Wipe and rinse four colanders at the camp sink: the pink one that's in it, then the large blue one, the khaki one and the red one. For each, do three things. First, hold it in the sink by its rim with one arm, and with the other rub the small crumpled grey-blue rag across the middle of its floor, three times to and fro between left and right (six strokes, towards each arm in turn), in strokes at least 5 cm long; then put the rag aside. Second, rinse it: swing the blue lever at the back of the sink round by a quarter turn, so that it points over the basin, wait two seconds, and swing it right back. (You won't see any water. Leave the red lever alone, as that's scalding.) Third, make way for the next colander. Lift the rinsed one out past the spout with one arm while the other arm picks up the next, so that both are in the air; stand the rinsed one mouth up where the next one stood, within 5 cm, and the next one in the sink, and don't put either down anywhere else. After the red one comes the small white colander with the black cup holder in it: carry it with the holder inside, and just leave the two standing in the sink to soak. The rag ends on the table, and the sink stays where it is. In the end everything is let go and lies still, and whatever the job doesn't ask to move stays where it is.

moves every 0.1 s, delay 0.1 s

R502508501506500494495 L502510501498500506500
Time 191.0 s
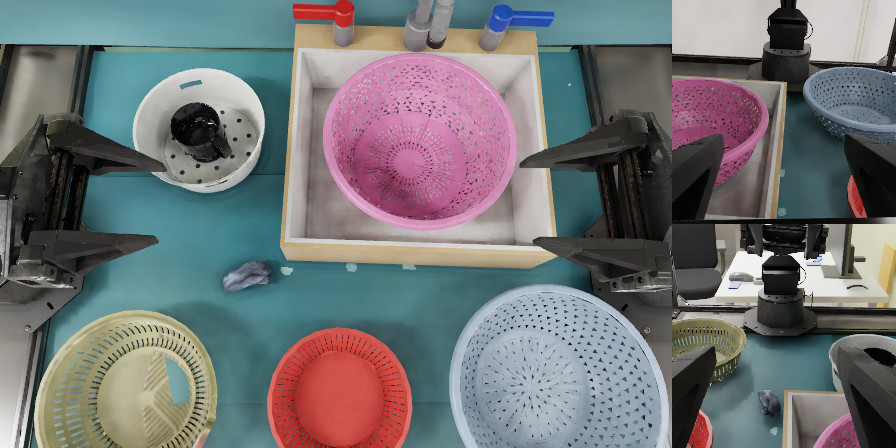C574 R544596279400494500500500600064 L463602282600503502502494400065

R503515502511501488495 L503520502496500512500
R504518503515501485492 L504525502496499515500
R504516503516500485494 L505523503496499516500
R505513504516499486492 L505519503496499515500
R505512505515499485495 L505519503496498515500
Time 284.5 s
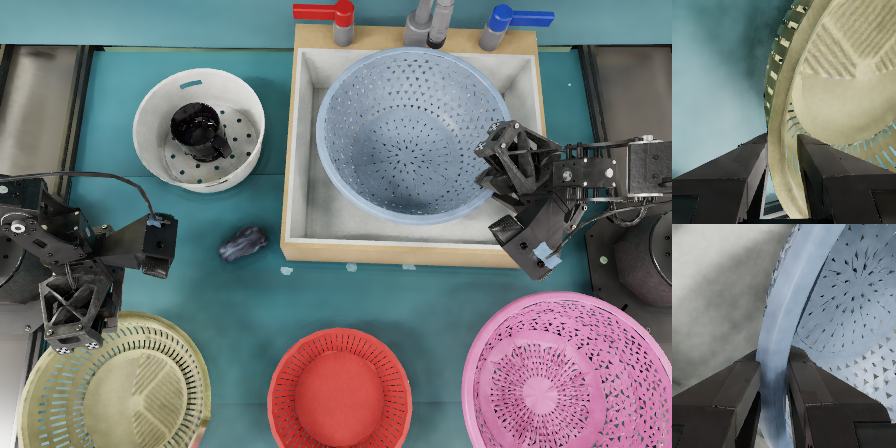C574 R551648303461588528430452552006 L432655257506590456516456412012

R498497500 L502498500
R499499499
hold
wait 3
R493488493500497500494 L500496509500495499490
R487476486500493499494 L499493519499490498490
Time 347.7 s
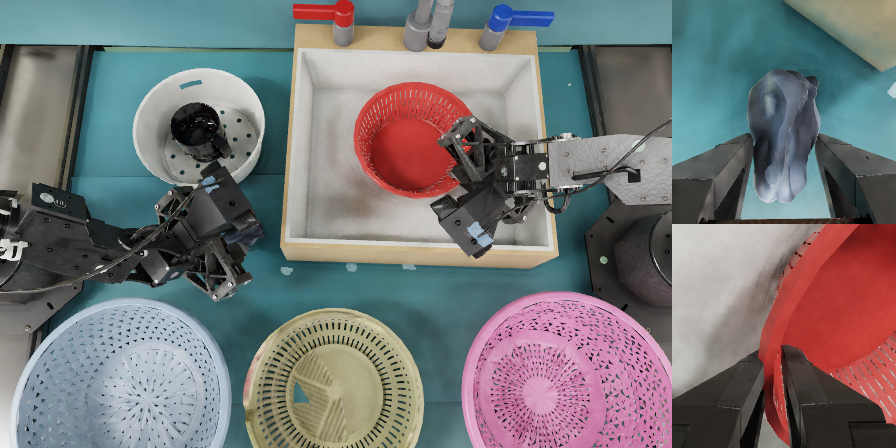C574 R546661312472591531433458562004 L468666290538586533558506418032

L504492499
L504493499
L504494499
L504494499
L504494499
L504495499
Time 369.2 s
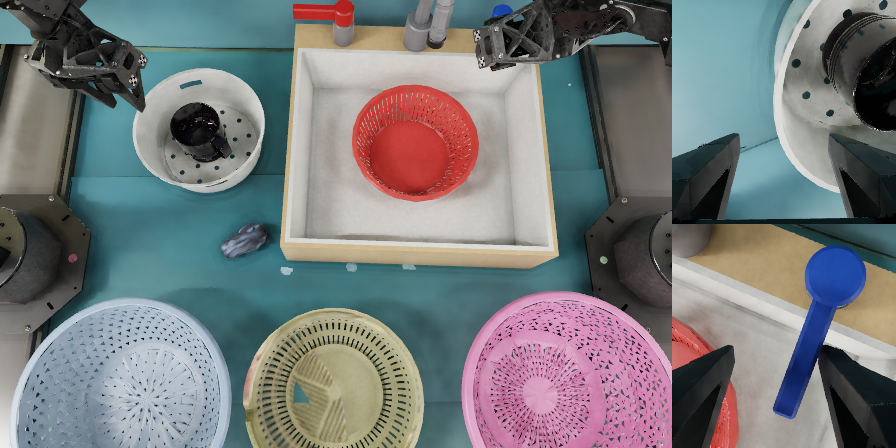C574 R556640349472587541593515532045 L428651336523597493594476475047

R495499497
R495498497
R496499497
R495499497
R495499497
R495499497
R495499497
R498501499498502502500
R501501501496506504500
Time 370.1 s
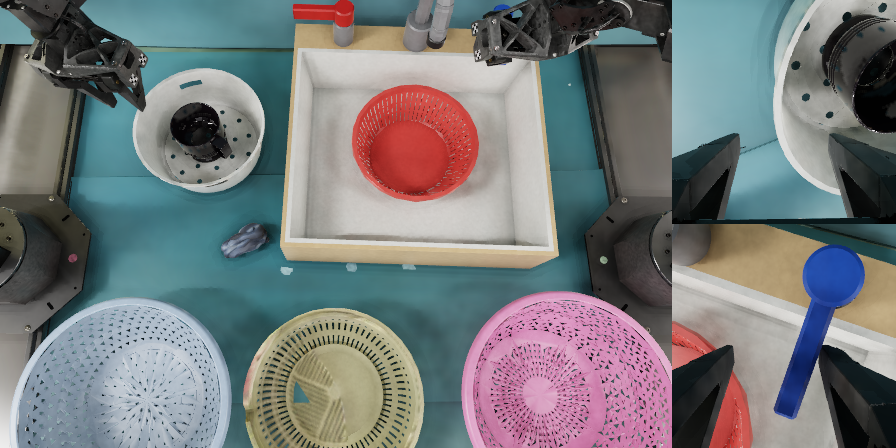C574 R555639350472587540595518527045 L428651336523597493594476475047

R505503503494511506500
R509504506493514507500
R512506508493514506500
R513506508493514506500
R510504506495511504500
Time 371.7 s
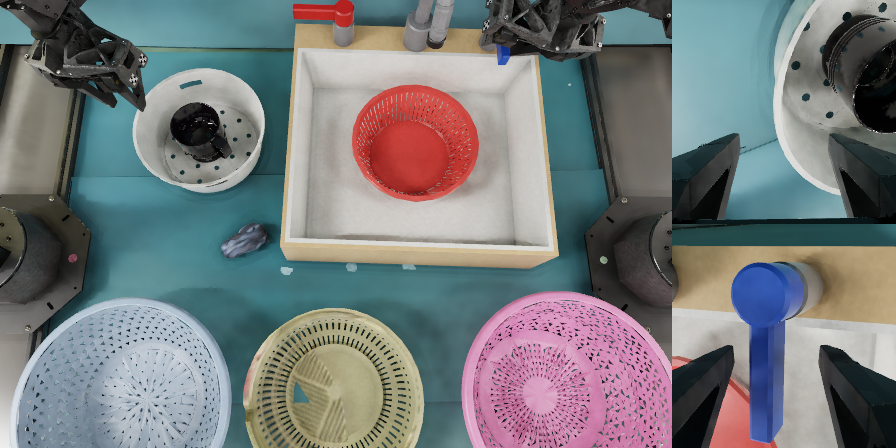C574 R559642353470589535594533498045 L428651336523597493594476475047

R504501499
R506501499
R509500499502496499500
R510499500504492497500
R510498501507489495500
R510498502508487495500
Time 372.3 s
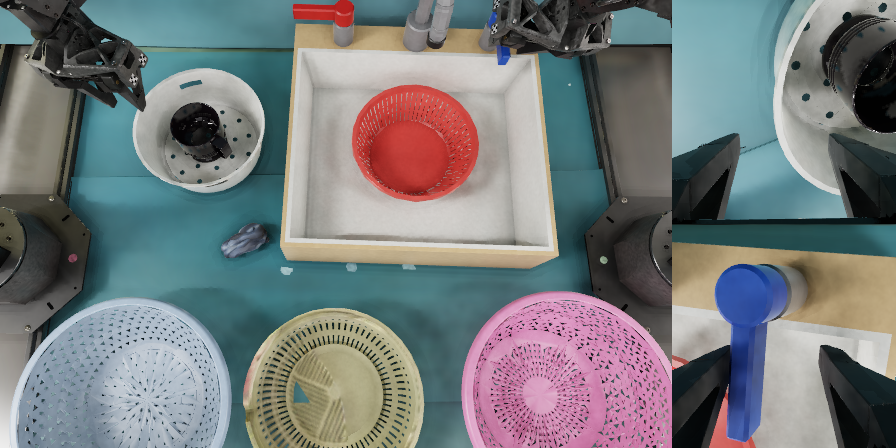C574 R562642353470588536595529507045 L428651336523597493594476475047

R511498503508485494500
R514499504508485493500
R515499505508485492500
R515499506508485492500
R515499507509485492500
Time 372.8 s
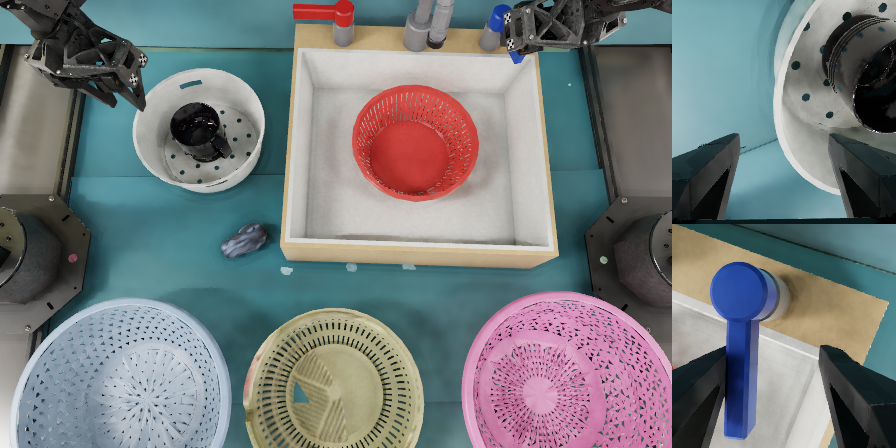C574 R566640355470587540592515536045 L428651336523597493594476475047

R516499509509485491500
R515498511509485491500
R514498512509485491500
R513498512509485491500
R510497513508487491500
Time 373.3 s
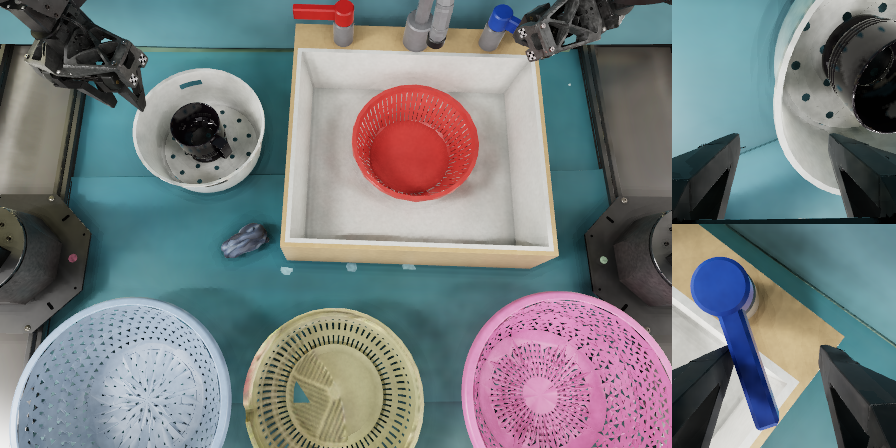C574 R570640358471585544581497559045 L428651336523597493594476475047

R508498509505492494500
R505498510505492494500
R504497511506490493500
R503496512506491494500
R502497511507490493493
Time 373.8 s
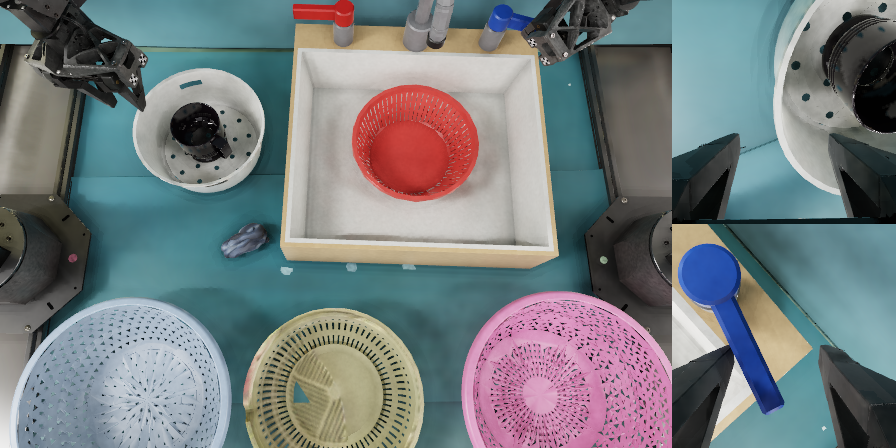C574 R573640361473585546565481573045 L428651336523597493594476475047

R500496511509488491493
R498496510509486490489
R495496508509485490492
R496497506506490494495
R497496506504496498500
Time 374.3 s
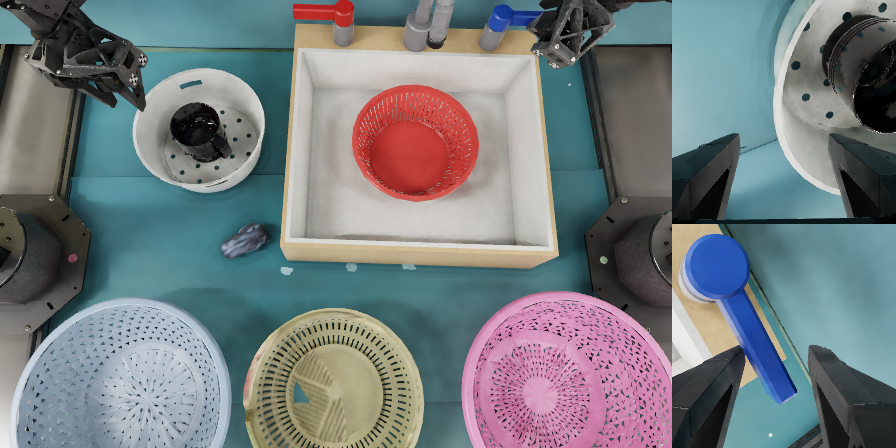C574 R573640363476584549546465582033 L428651336523597493594476475047

R497496506
R497496506
R497496506
R497496506
R497496506502501502500
R497496506
R500486497
R503476489
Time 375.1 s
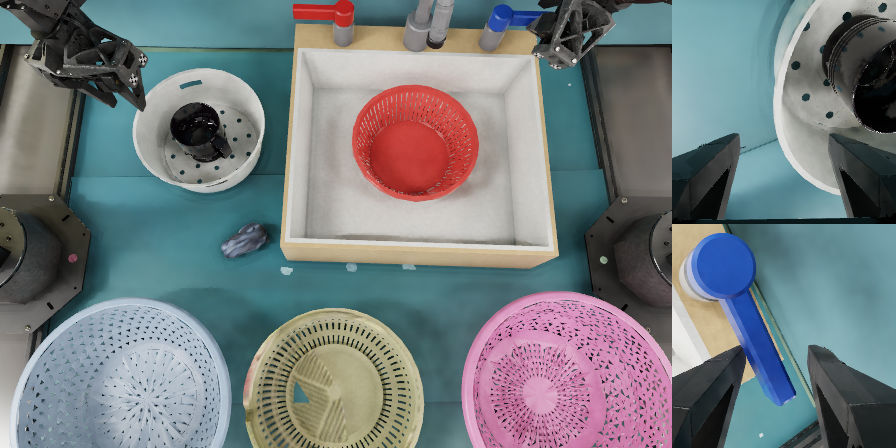C574 R573639363476584550543463582032 L428651336523597493594476475047

R500471479500502502504
R494473472499503501500
R481484468496504499508
R472489468496504498506
R468494470496504497508
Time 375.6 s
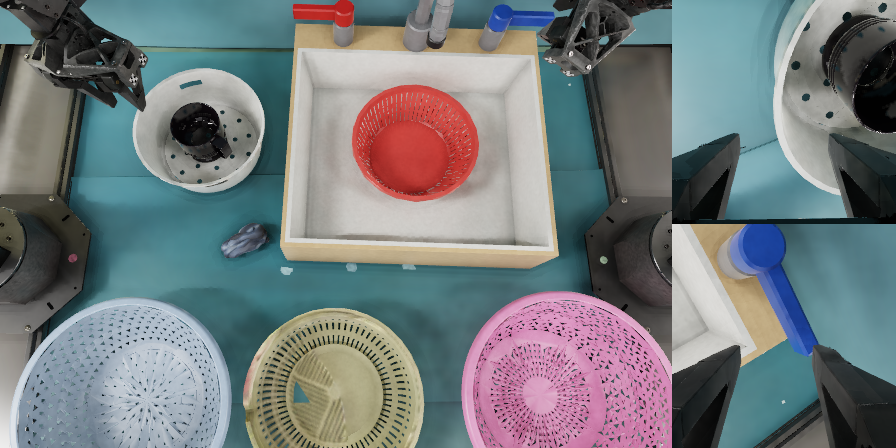C574 R571631351480586548549466581040 L428651336523597493594476475047

R468496472496505496505
R466499473496505496500
R466501473497506495500
R466502473497506495500
R466503472497506495500
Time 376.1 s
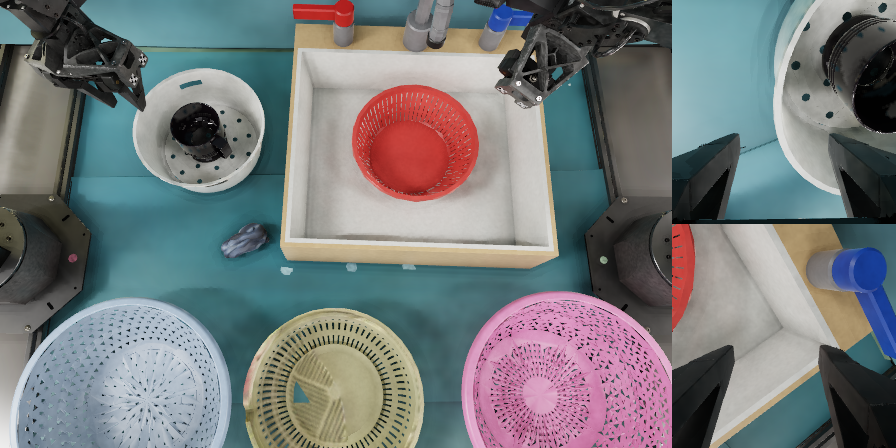C574 R557632339490590543555469578045 L428651336523597493594476475047

R466503473498506495500
R466505474498507495500
R465507474498507495500
R466509475498508495500
R466509475498507494500
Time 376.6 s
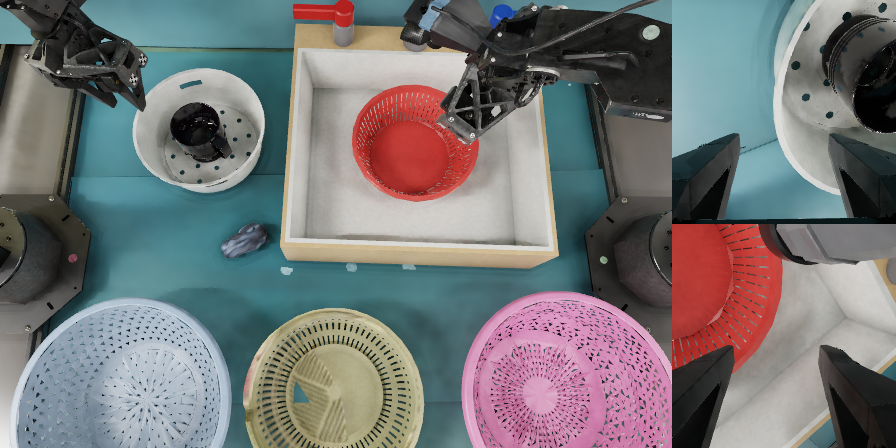C574 R543635327503592539561468572045 L428651336523597493594476475047

R465509475498508494500
R464510475498508495500
R465511476498508495500
R465511477497508495500
R465511477497508495500
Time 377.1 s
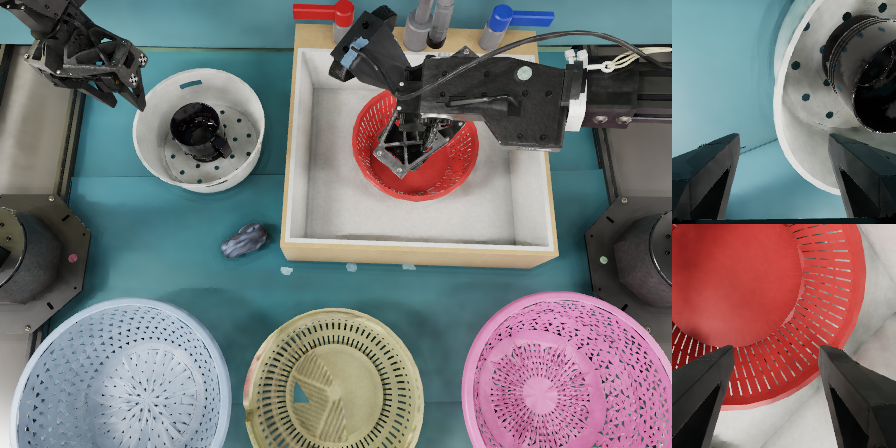C574 R530641319515593534566465566045 L428651336523597493594476475047

R476506484499505497500
R478506486499504497500
R478506486499505497500
R479506485499505497500
R485502488500503499500
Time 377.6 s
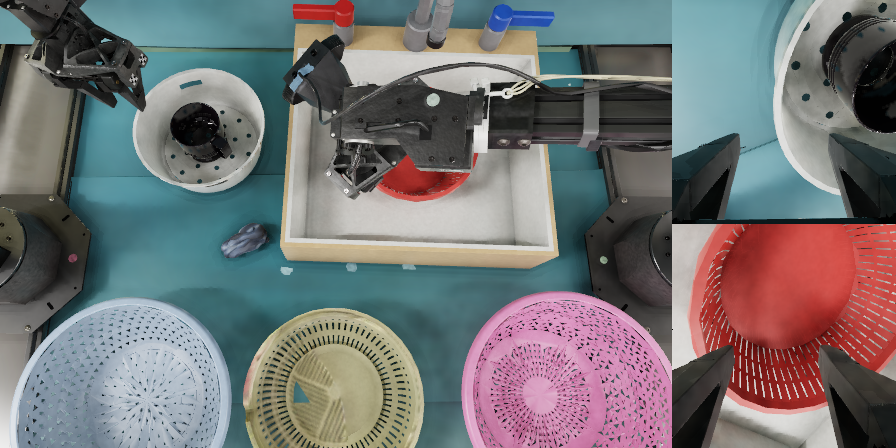C574 R520646313525592528569462562045 L428651336523597493594476475047

R487502490500503500500
R488502492500503500500
R488502492500503499500
R490501492
R491500491501502500500
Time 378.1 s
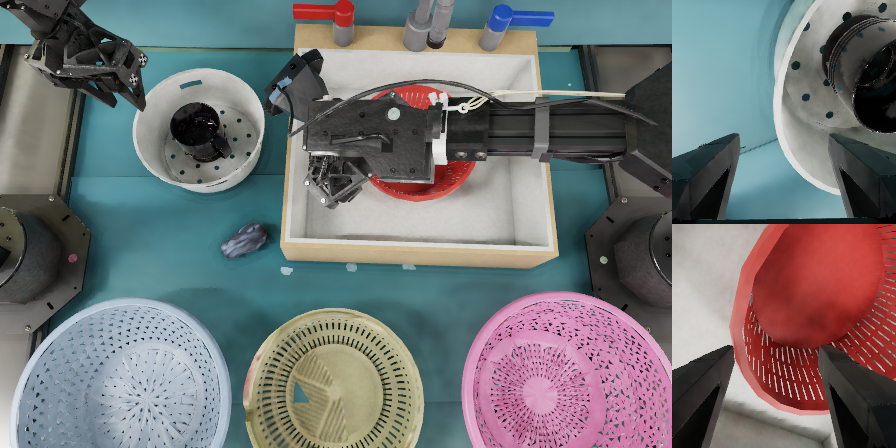C574 R515650311530592526570461559045 L428651336523597493594476475047

R491499492
R491499492500502500500
R491499492
R493498494
R495496495
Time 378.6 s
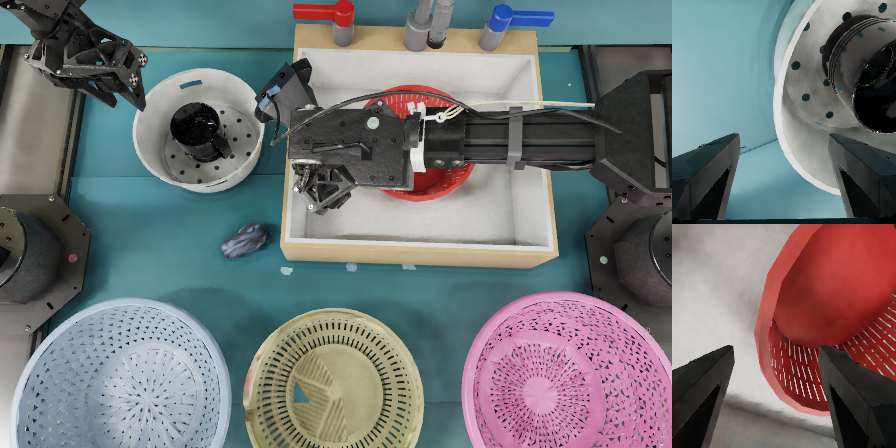C574 R513651309532592524571460558045 L428651336523597493594476475047

R496494495
R497494495
R497494495
R497494496
R498496496
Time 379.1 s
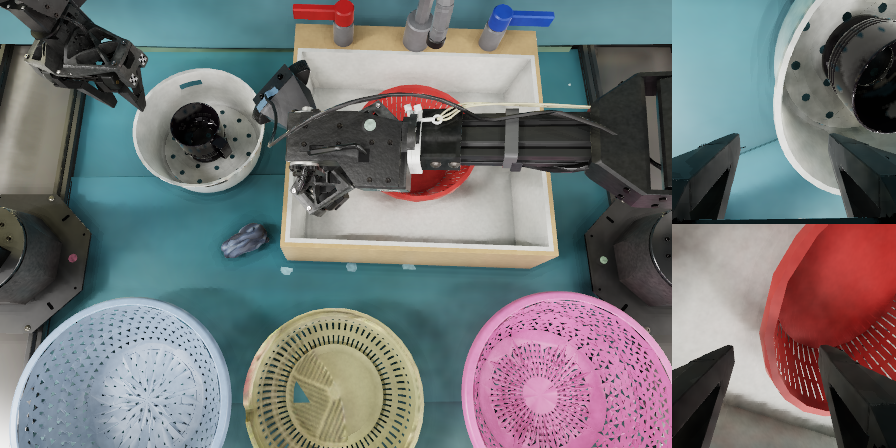C574 R512651309532592524571460558045 L428651336523597493594476475047

R498496498
R499496500
R499497501
R500497501
R500498501
R500498501
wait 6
